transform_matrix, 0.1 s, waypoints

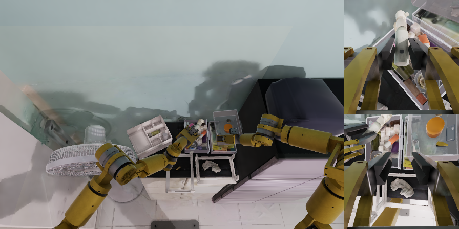R 502 -229 233, 41 15 -90, 4 -99 -15, 34. L 606 -100 131, 61 -36 -71, -66 -72 -21, 22. Camera 57 56 1273, 50 -2 -87, -1 -100 1
right matrix: 0.912 0.036 0.409 0.502 -0.028 -0.988 0.151 -0.229 0.410 -0.149 -0.900 0.233; gripper: 0.034
left matrix: 0.432 -0.662 0.613 0.606 -0.597 -0.719 -0.356 -0.100 0.676 -0.212 -0.706 0.131; gripper: 0.022

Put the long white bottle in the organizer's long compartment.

right matrix: 0.912 0.041 0.409 0.502 -0.023 -0.988 0.151 -0.228 0.410 -0.147 -0.900 0.232
left matrix: 0.434 -0.659 0.614 0.607 -0.595 -0.722 -0.353 -0.099 0.676 -0.212 -0.706 0.132; gripper: 0.014
